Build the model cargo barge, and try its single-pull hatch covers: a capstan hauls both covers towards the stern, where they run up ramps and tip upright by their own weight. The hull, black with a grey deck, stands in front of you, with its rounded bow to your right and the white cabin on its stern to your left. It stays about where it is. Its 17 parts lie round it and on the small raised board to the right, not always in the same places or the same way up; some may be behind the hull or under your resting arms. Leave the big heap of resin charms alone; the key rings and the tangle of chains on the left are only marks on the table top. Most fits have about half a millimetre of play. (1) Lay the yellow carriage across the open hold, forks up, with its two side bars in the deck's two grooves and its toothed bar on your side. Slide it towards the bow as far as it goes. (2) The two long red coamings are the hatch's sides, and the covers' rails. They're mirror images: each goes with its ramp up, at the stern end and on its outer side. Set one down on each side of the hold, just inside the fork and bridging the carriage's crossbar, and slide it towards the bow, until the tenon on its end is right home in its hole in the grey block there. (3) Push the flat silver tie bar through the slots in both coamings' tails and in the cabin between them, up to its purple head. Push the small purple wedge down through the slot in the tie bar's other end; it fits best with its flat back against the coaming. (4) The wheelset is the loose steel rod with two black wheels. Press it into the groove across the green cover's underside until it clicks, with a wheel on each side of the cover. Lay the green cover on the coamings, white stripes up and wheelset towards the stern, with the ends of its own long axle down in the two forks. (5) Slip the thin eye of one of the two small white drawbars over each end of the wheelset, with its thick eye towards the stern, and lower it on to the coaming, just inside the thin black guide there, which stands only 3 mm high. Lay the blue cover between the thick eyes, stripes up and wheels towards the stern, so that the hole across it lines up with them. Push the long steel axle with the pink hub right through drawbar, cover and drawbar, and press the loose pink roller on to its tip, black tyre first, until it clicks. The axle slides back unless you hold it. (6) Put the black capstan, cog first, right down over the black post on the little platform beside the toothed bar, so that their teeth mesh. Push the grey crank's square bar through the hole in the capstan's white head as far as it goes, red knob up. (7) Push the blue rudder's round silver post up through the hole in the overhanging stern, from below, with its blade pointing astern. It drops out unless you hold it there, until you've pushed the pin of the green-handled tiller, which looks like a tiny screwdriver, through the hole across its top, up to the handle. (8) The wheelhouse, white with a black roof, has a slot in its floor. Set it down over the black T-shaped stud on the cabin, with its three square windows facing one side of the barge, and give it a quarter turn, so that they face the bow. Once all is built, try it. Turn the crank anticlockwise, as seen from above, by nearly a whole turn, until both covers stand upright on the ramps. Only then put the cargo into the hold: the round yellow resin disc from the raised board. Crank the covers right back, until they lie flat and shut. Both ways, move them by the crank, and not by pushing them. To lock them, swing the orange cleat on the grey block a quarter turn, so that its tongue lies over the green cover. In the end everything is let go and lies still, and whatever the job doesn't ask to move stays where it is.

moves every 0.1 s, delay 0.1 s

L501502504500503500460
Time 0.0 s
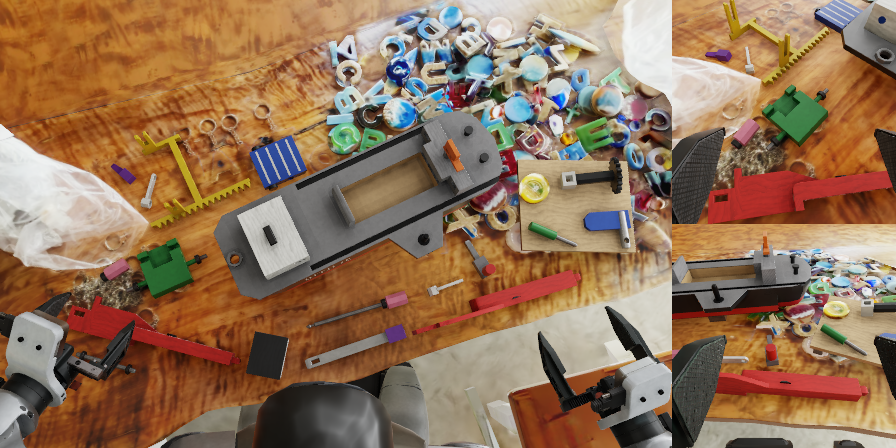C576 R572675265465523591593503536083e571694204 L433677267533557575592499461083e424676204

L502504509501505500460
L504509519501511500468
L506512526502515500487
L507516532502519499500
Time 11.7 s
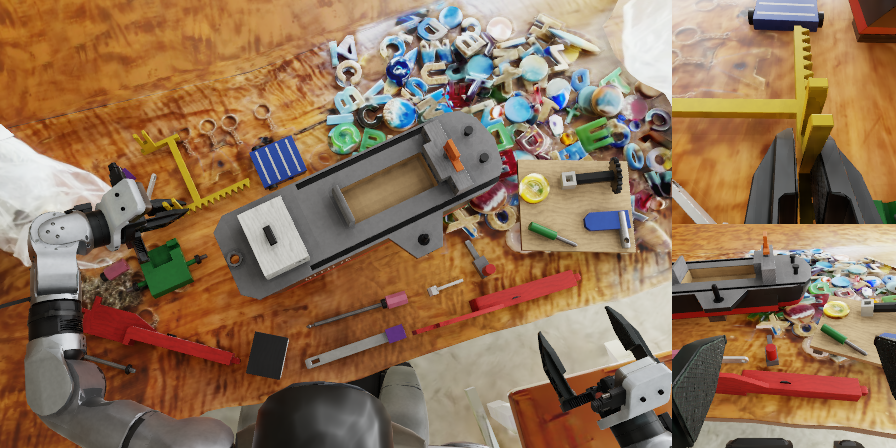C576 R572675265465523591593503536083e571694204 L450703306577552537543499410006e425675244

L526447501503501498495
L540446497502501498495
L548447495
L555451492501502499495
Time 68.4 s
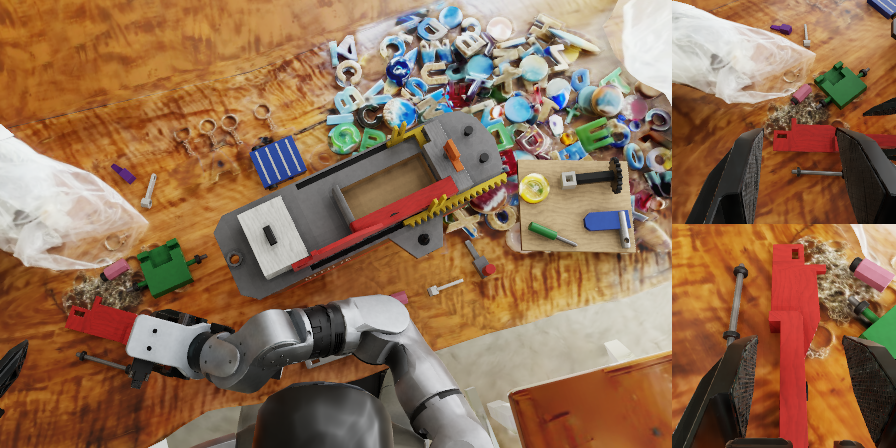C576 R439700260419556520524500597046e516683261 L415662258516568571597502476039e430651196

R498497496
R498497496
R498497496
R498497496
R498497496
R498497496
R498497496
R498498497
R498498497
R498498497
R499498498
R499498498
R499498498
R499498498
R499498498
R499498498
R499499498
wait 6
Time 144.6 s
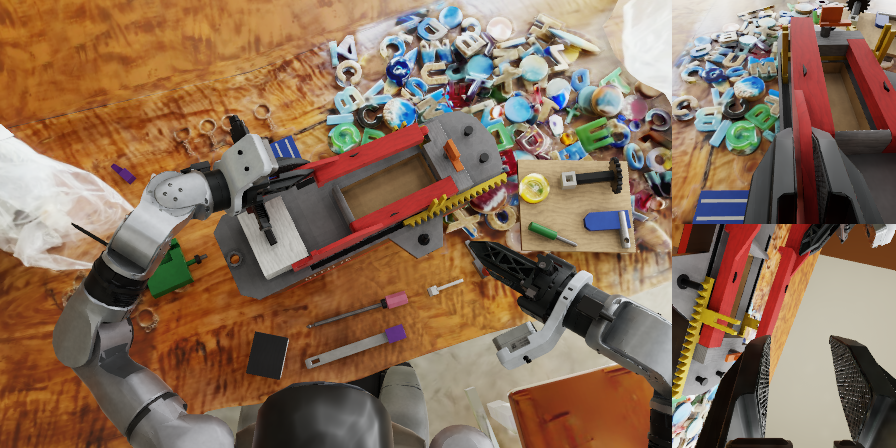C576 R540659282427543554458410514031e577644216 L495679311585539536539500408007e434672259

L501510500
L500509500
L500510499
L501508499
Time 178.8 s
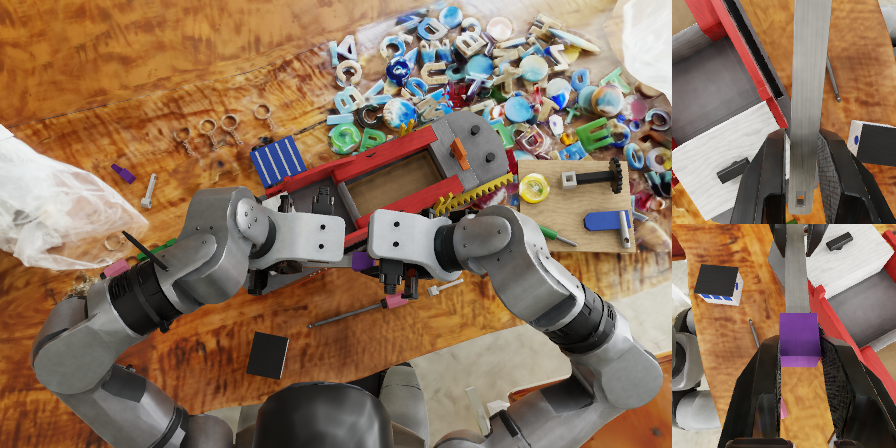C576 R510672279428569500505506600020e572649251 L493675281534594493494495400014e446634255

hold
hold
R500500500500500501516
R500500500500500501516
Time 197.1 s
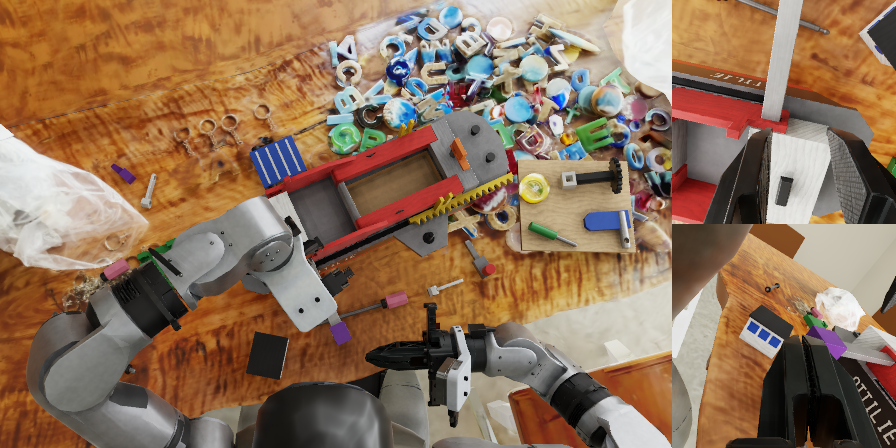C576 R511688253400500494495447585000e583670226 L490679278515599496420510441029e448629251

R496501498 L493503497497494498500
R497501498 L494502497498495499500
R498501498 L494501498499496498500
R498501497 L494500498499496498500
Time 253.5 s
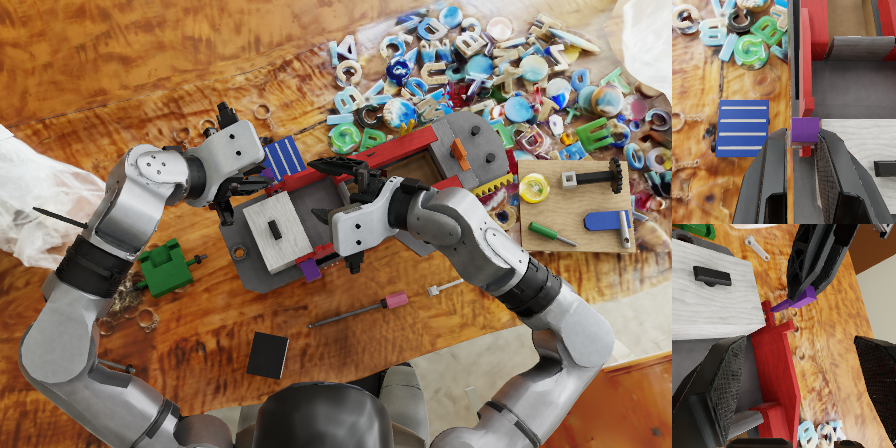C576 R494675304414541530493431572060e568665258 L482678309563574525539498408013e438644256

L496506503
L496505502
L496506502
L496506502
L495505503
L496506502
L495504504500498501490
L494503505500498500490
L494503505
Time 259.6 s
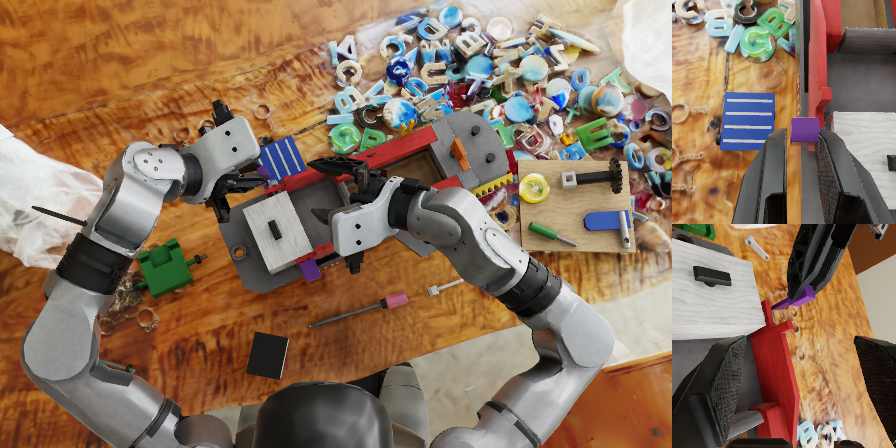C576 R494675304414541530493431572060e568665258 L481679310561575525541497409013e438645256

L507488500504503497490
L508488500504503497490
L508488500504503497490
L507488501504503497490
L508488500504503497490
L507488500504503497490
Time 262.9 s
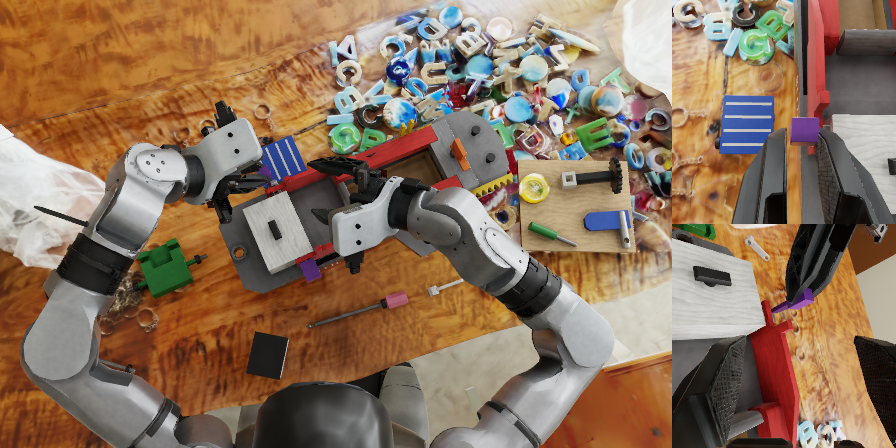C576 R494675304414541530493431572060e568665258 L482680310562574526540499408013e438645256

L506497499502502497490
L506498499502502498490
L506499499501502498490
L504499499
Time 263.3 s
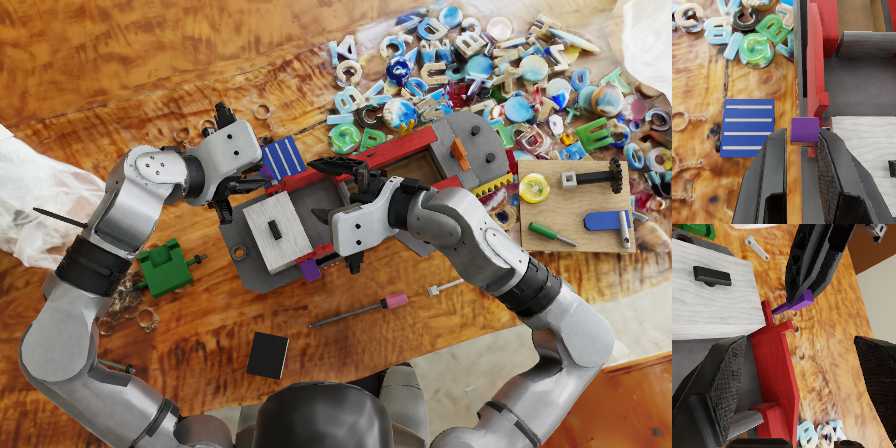C576 R494675304414541530493431572060e568665258 L482680310563573526539499408013e437645256

L504498499
L504498499
L504498499
L504498499
L504498499
L504498499
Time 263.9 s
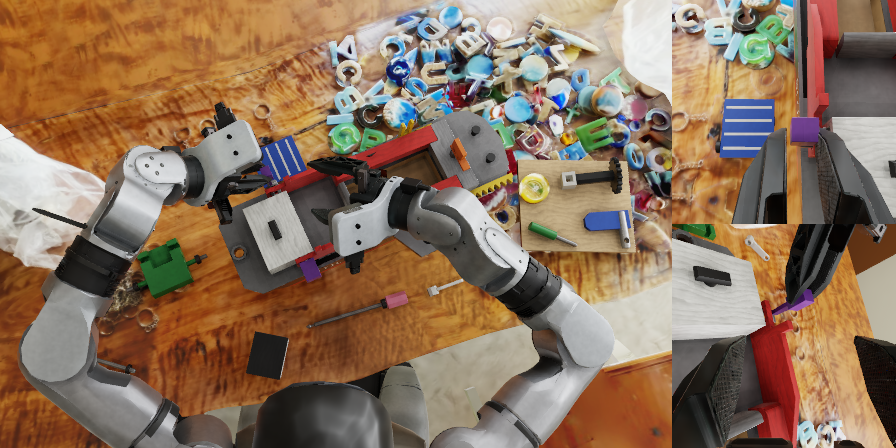C576 R494675304414541530493431572060e568665258 L482680310564572527539499408013e437646256

L503498499
L503498500
L502498500
L502498499
L502499499
L502499499
L502498499
L502498500
L501498500
L502498499
L502499499
L501500498
L501501498499500501490
L500501499
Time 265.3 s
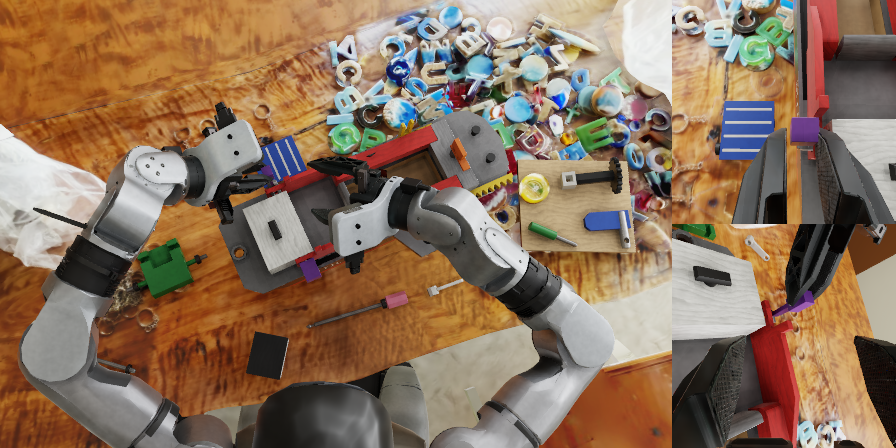C576 R494675304414541530493431572060e568665258 L482680310564572527539499408013e437646256

L499501501
L501501501
L503501501
L503501499
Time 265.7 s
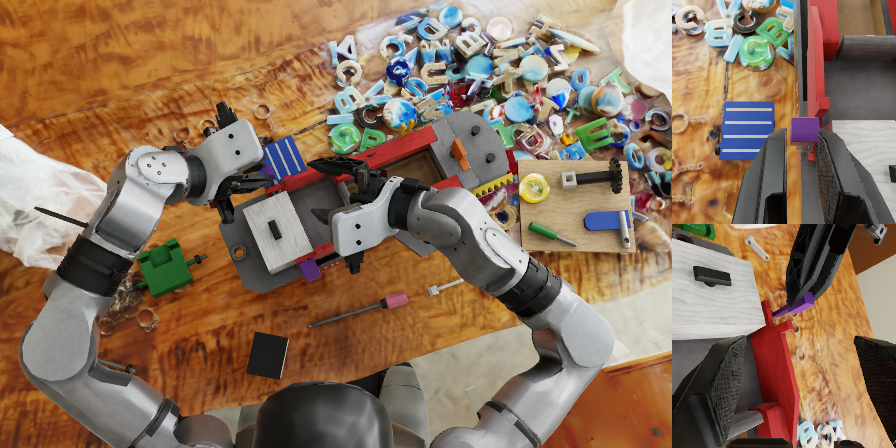C576 R494675304414541530493431572060e568665258 L482680310564572527540499408013e437645256

L503501496
L501501495
L500501495
L498500496
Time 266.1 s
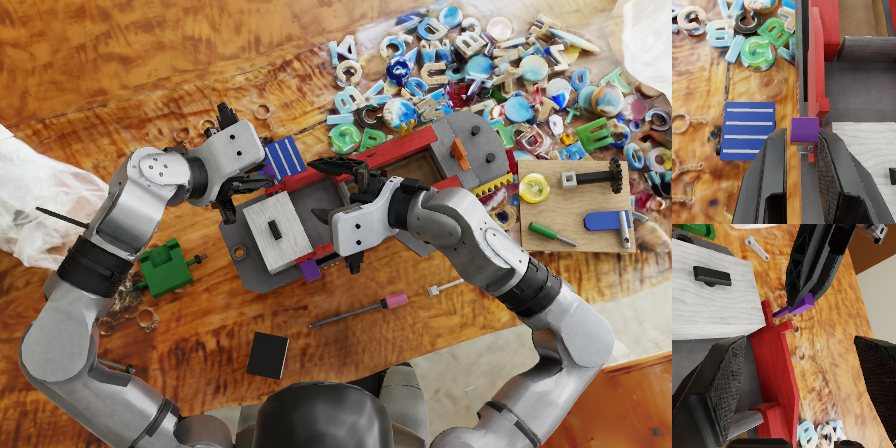C576 R494675304414541530493431572060e568665258 L483680310563572528540500408013e437645256

L497500497
L497501499
L498501500
L498501502
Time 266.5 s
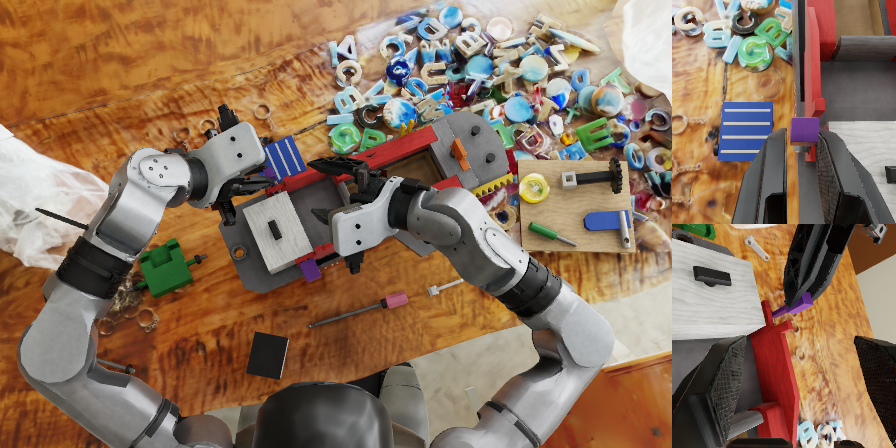C576 R494675304414541530493431572060e568665258 L483680309564572527539499408013e437645256

L499501503
L499501502
L500501499
L500503499
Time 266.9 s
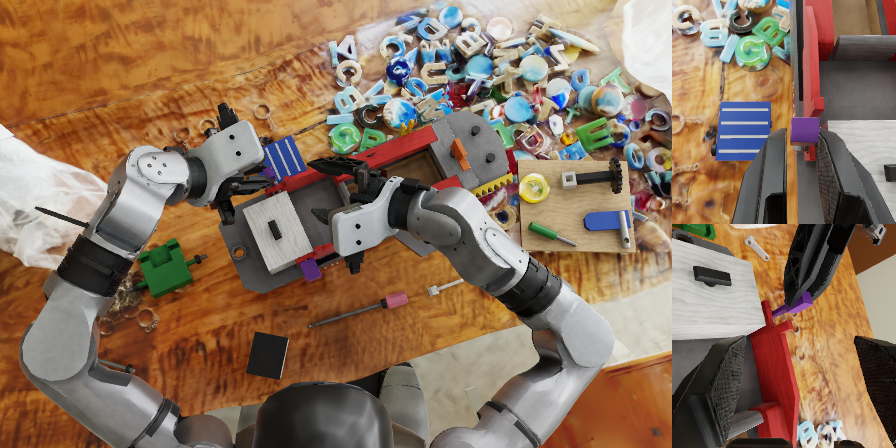C576 R494675304414541530493431572060e568665258 L483680310564572526539498408013e437645256

L500504499
L499504500
L499504500
L499504500
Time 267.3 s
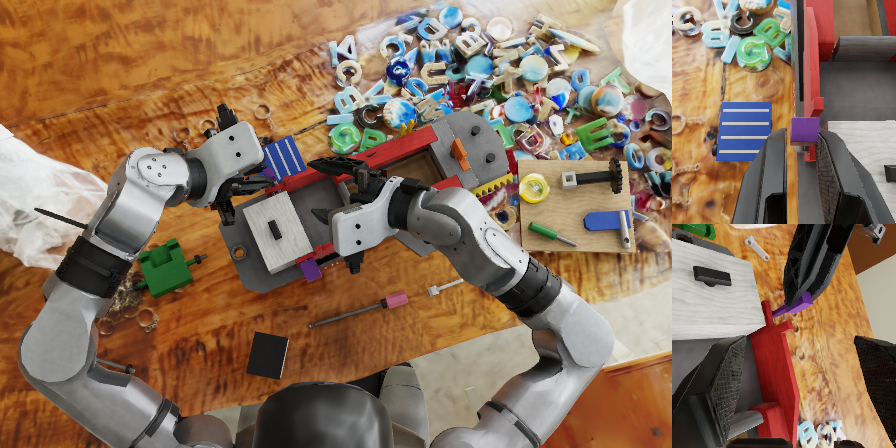C576 R494675304414541530493431572060e568665258 L483680310564572526539499408013e437646256

L499504499
L499504499
L499504500
L499504500
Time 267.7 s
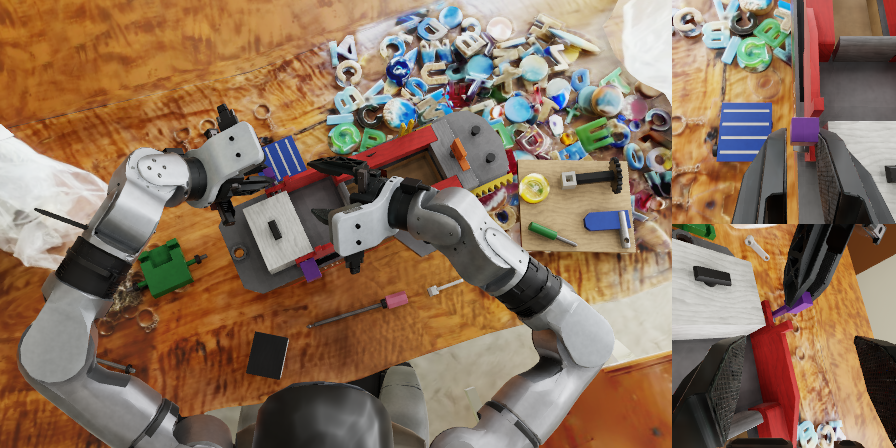C576 R494675304414541530493431572060e568665258 L483680310564572527539499408013e437646256

L499503500
L499504499
L499504499
L500504499
L499504499
L499504499
L499502499
L498499499
L497497499
L496494500499499501490
L496495500
L498495501
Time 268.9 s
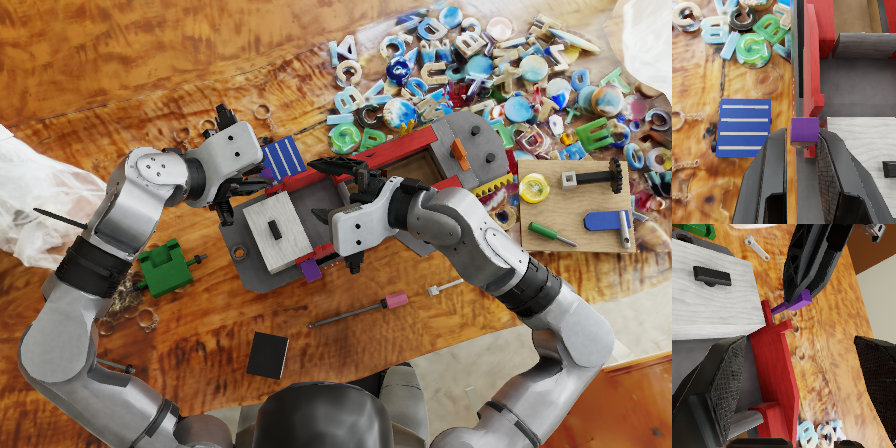C576 R494675304414541530493431572060e568665258 L482680309563573526540497408013e437645256

L499495501
L499495501
L500495501
L500495501
L500495501
L500495501
L500495501
L500496501
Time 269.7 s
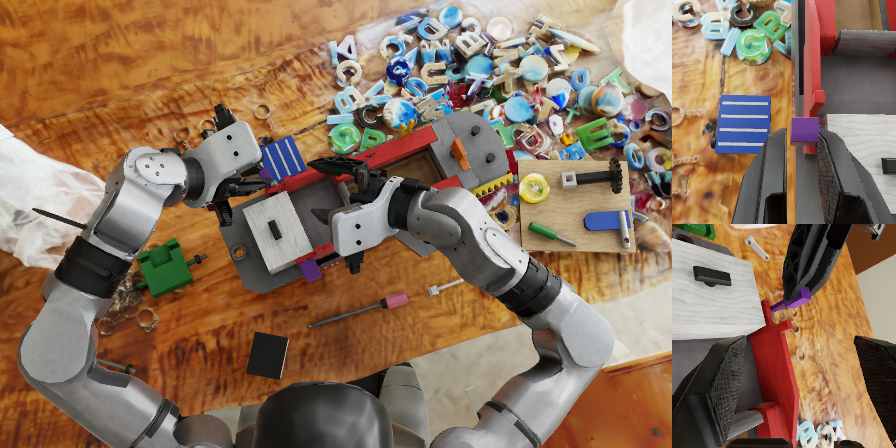C576 R494675304414541530493431572060e568665258 L481680309563574525540497409013e437645256

L501496501
L501496501
L501496501
L501496501
L501496501
L501496501
L501496501
L501497501
L501498501
hold
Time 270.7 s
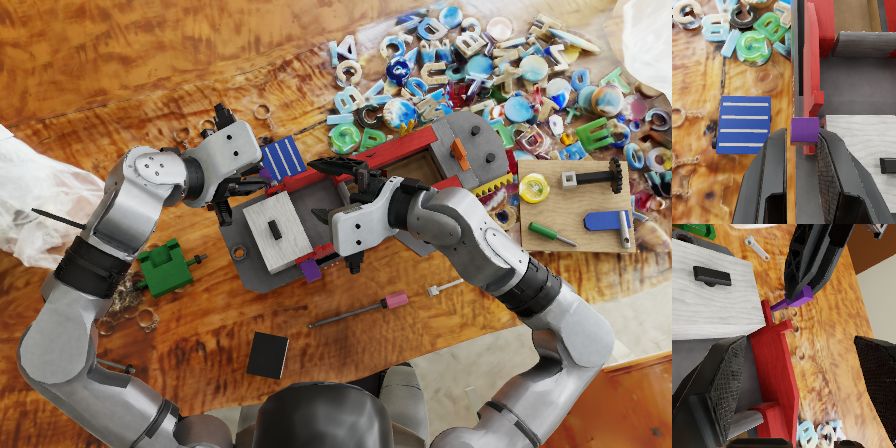C576 R494675304414541530493431572060e568665258 L482679309563573526540498408013e437645256

hold
L500497500
L501496500
L501498500
L501502500
L501503500
L501505499
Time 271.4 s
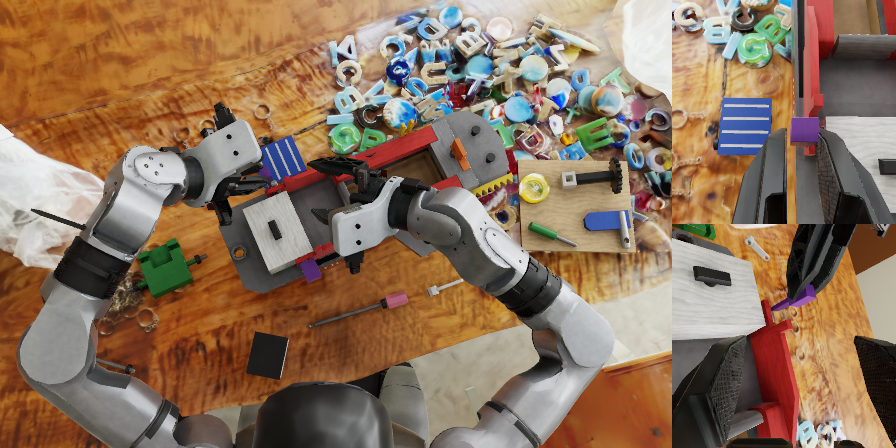C576 R494675304414541530493431572060e568665258 L482679309563573526540498408013e437645256

L501506499
L501507498
L500505500
L500504501
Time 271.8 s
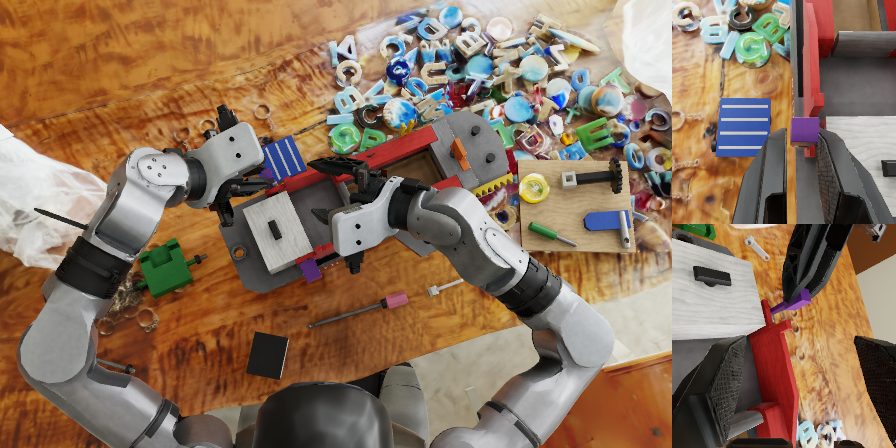C576 R494675304414541530493431572060e568665258 L482680309563573526539499408013e437645256

L501504501
L501503501
L502503499
L502503497
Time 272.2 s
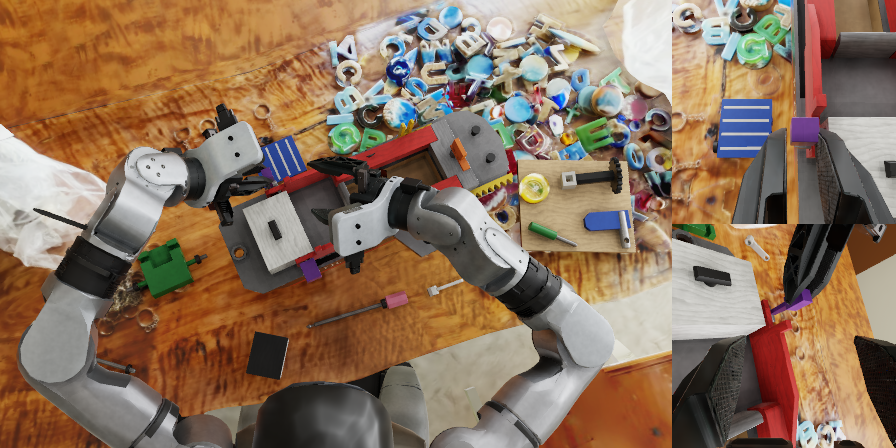C576 R494675304414541530493431572060e568665258 L482680310563573526539499408013e437645256

L501503495
L500503494
L498504495
L496504497
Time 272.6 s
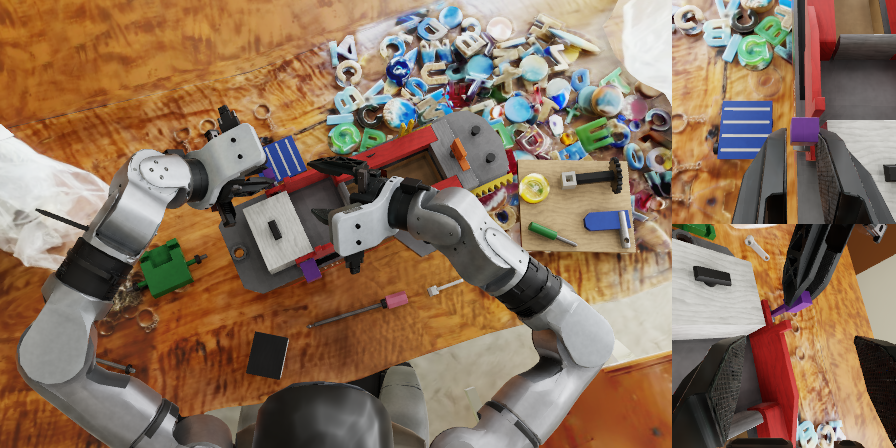C576 R494675304414541530493431572060e568665258 L482680309563573527540500408013e437645255

L496504499
L497504501
L498504502
L499503504
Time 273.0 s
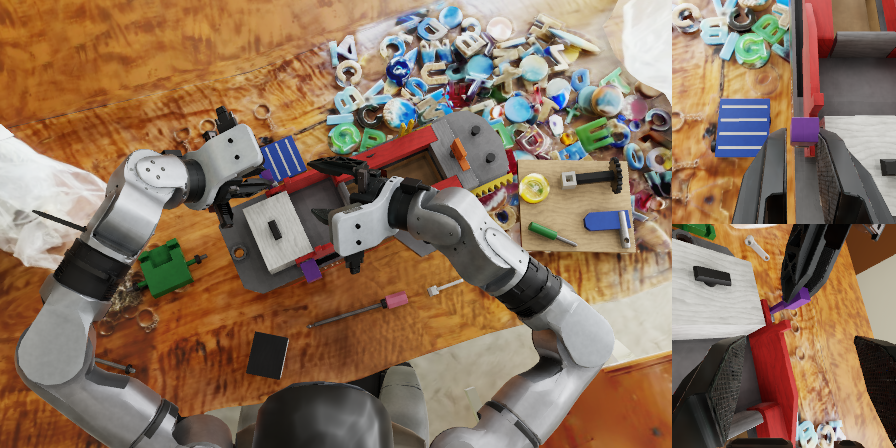C576 R494675304414541530493431572060e568665258 L482680309564573527540499408013e437645255

L500503501
L501503498
L501505497
L501508496
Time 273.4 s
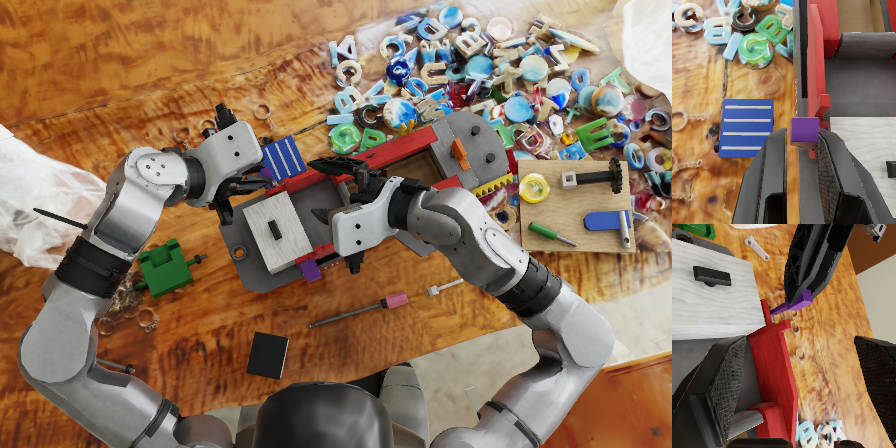C576 R494675304414541530493431572060e568665258 L482680310563573527540500408013e437645256

L501508497
L501507497
L500507497
L500507497
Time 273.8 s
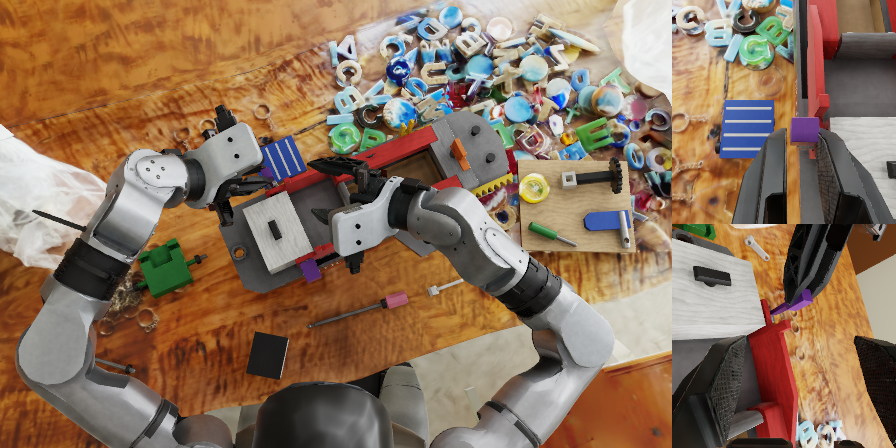C576 R494675304414541530493431572060e568665258 L482680310564572528539500408013e437645255

L500507497
L500507497
L500507497
L499507497
L499506498
L499506498
L499506498
L499506498
L499506498
L499506498
L499505498
L499506498
L499506498
L499506498
L500505497
L501504496
L500504498
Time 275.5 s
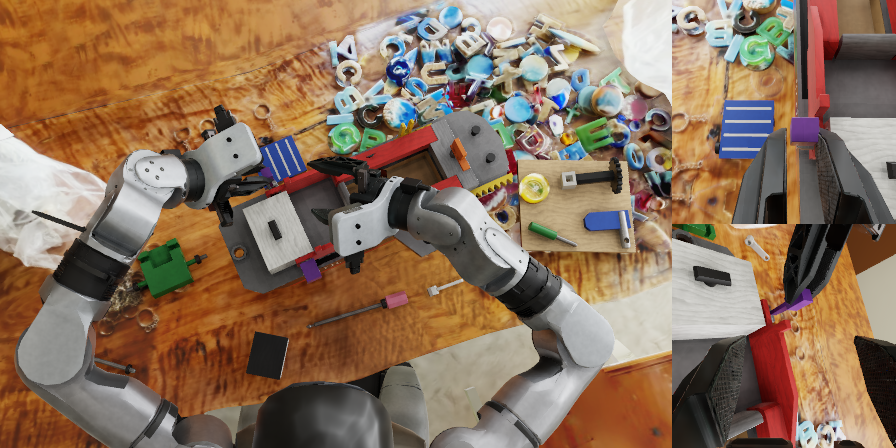C576 R494675304414541530493431572060e568665258 L482680310564572528540500409013e437646255

L499504501
L501504501
L503505499
L503505497
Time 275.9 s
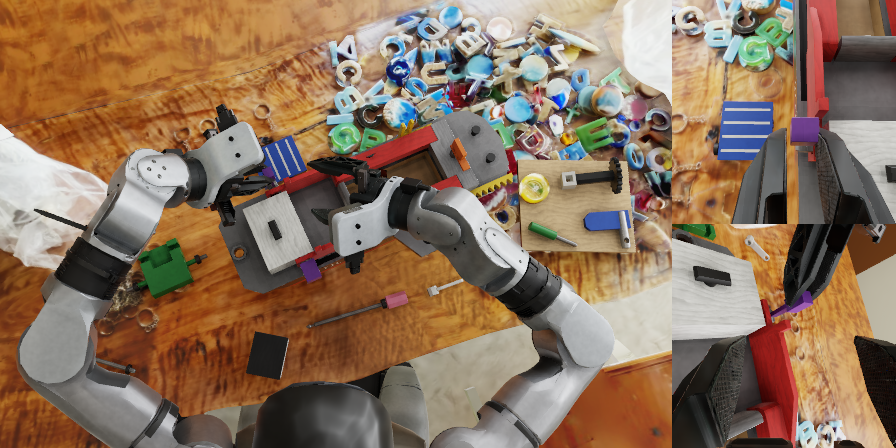C576 R494675304414541530493431572060e568665258 L482680310564572527540499408013e437645255

L503504495
L501504494
L499504493
L497504494
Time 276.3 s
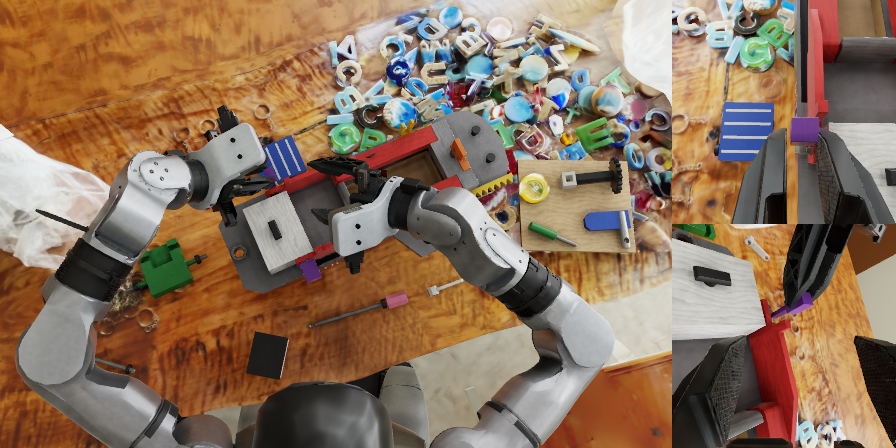C576 R494675304414541530493431572060e568665258 L483680309563572529541501409013e437645255

L495504496
L495504499
L496505501
L497505501
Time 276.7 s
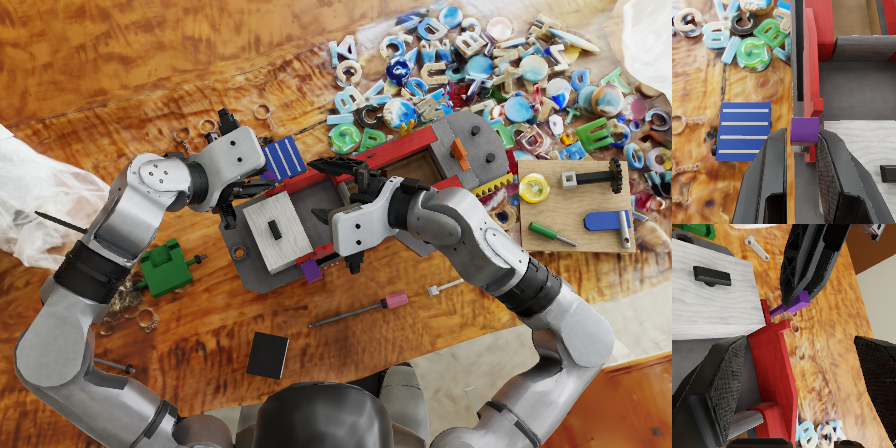C576 R494675304414541530493431572060e568665258 L483680309564572527539500408013e436645255

L498505503
L499505502
L500504499
L499506498
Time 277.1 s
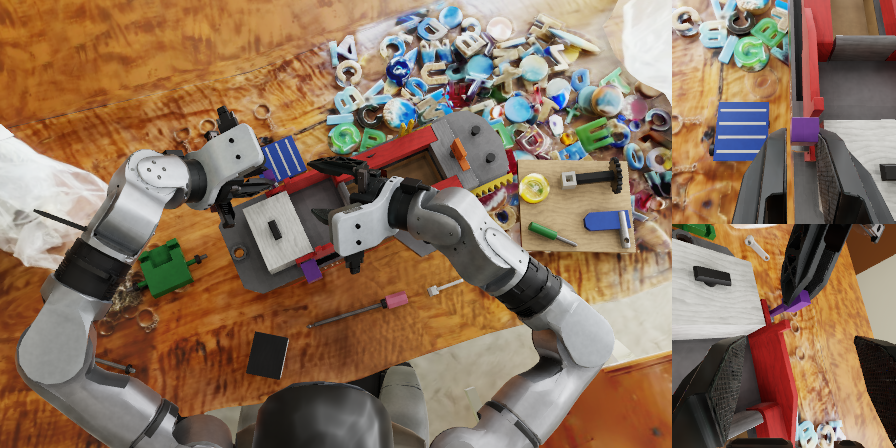C576 R494675304414541530493431572060e568665258 L483680309565572526539499408013e437646255

L499507498
L499507499
L498508499
L498508499
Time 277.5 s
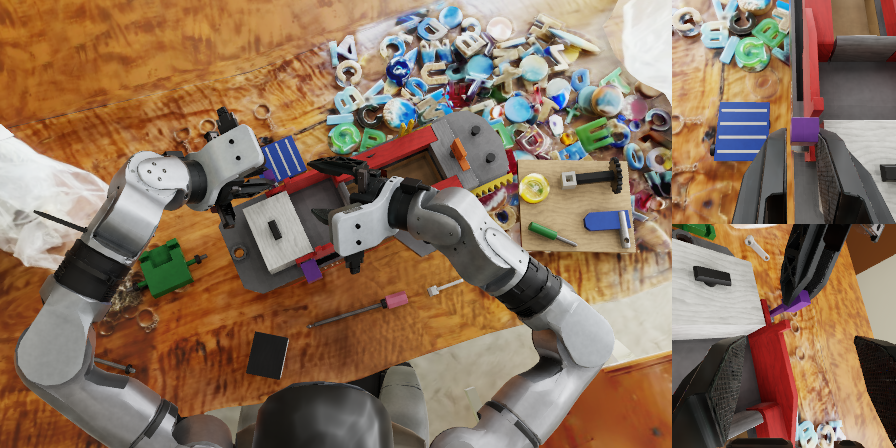C576 R494675304414541530493431572060e568665258 L483680309565571527539499408013e436646255

L498508499
L498508499
L498508499
L498508499
L498508499
L498508499
L498508499
L498508499
L498508499
L498508499
L498508499
L498508499
R503499495502499499460 L498508499
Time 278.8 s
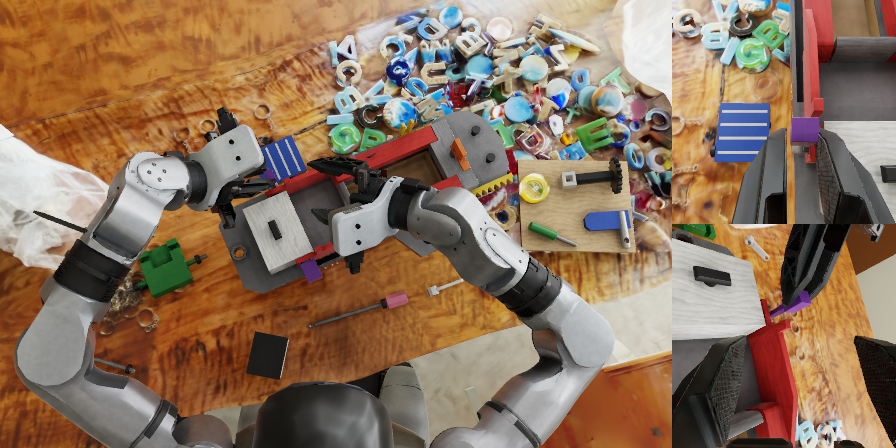C576 R494675304414541530493431572060e569665258 L483680309565571527539500408013e436646255

R506497490504498498460 L498508499
R506496489504498498460 L498508499
R504497487504497499473 L498508499
R504500485503497499487 L498508499
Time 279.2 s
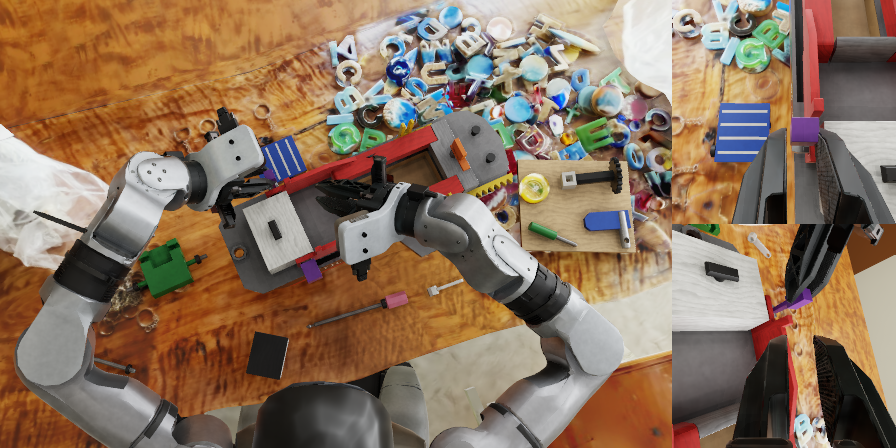C576 R496674301415542531490428569000e571664255 L483680309565571527539500408013e436646255

R506500484503497498500 L498508499
R506500483504496498500 L498508499
R506500483504496498500 L498508499
R505501482503496498500 L498508499
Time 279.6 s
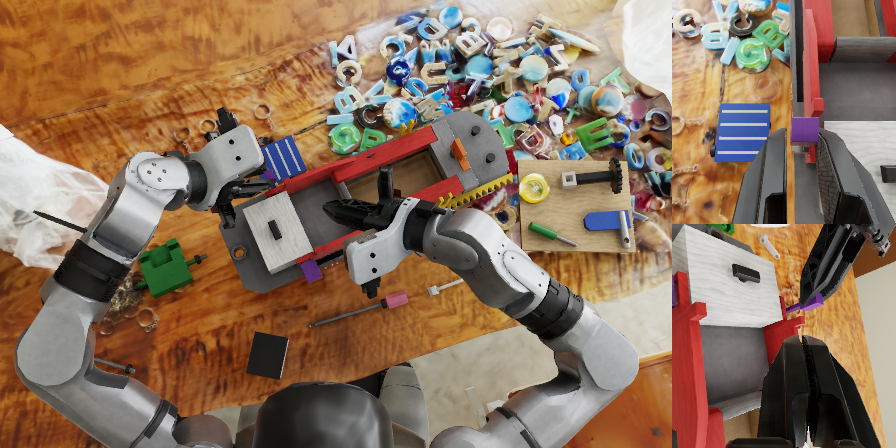C576 R499674296415543530486426565000e574663252 L483680309565571527539500408013e436646255

R503500488502497499500 L498508499
R502502488501497499500 L498508499
R502504487501497499500 L498508499
R503506484501497499500 L498508499
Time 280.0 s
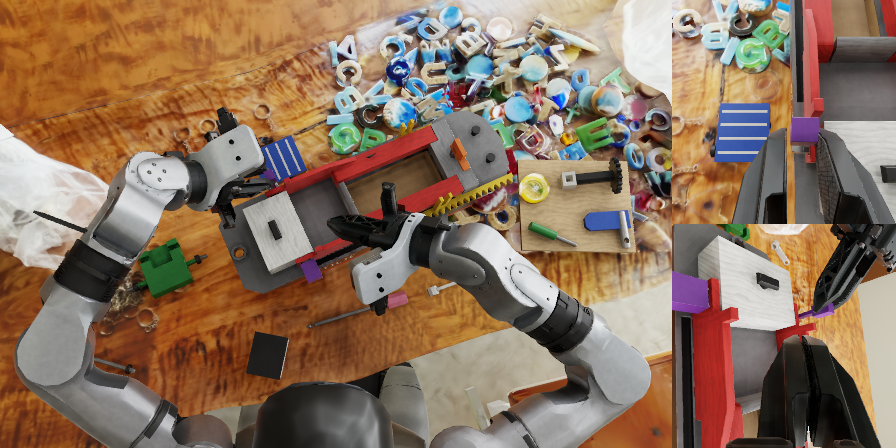C576 R501674292415544529482424562000e576662248 L483680309565571527539500408013e436646255

R502506483501496499500 L498508498
R503506483501497499500 L498508498
R503506483501497498500 L498508499
R503507482501496498500 L498508499
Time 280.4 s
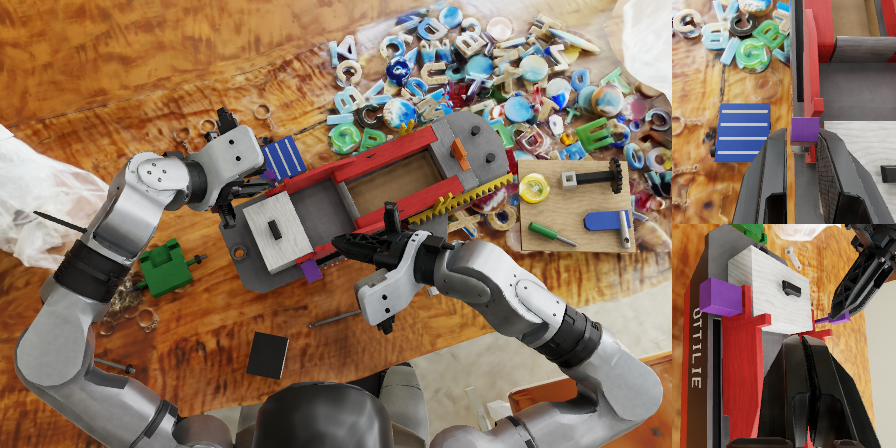C576 R502676286415546527477423560000e578661245 L483680309565571528539500408013e436646255

R502505487500497499500e504504493 L498508499
R501506489499498500500e503505494 L498508498498500502490
R501507488500497499500 L498508498498500502490
R502509487500498498500 L498508498
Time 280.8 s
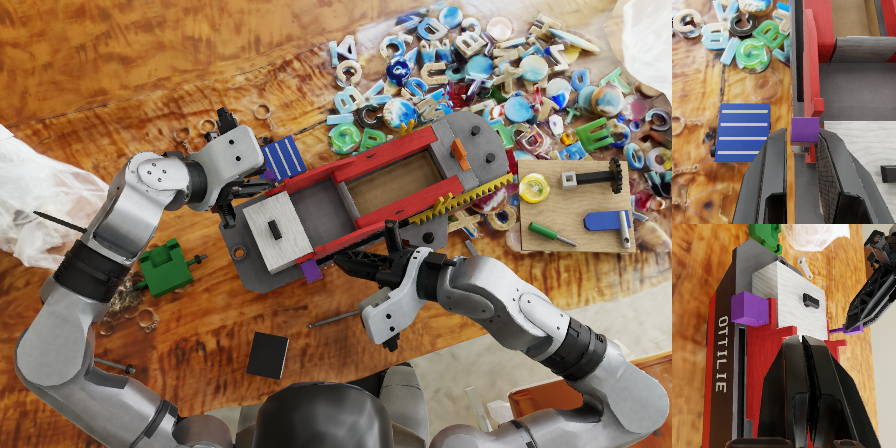C576 R502678281415546523474423559000e579661242 L483680309565571528539500408013e436646255

R502510486500497499500 L498508499498499502490
R501509487500497499500 L498508499498499502490
R501509488 L498508499498499502490
R501508489499498499500 L498508499498500502490
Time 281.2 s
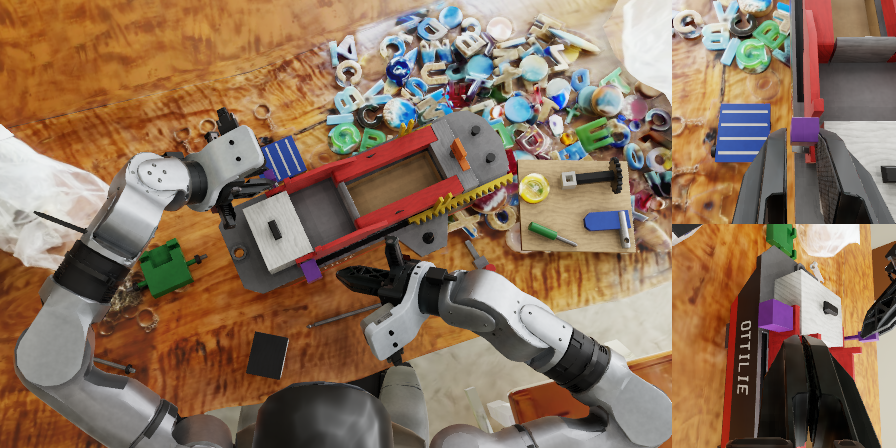C576 R502680277415548521471423557000e580661239 L483680309565571528539500408013e436646255

R501508490 L498508499498500502490
R500506492499499499500 L498508499498499502490
R500507494 L498508498497500502490
R499508495499499499500 L498508498497499502490
